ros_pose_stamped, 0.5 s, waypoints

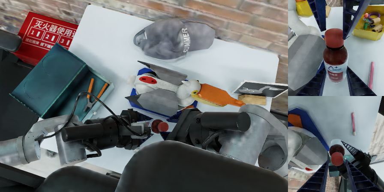R 239 1 157, 3 44 -90, -96 26 10, 42. L 238 43 78, 41 -71 -57, -91 -35 -21, 45. Camera 128 35 872, 25 8 -97, 29 -96 0
right_pose: {position: {x: 0.2387, y: 0.0008, z: 0.1569}, orientation: {x: -0.582, y: 0.781, z: 0.173, w: 0.146}}
right_gripper: {position: 0.0421}
left_pose: {position: {x: 0.2384, y: 0.0434, z: 0.0775}, orientation: {x: 0.703, y: -0.540, z: 0.428, w: 0.176}}
left_gripper: {position: 0.0454}

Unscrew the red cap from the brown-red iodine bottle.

right_pose: {position: {x: 0.2383, y: 0.0052, z: 0.1461}, orientation: {x: -0.583, y: 0.780, z: 0.174, w: 0.144}}
right_gripper: {position: 0.0000}
left_pose: {position: {x: 0.2384, y: 0.0435, z: 0.0775}, orientation: {x: 0.703, y: -0.540, z: 0.428, w: 0.175}}
left_gripper: {position: 0.0002}
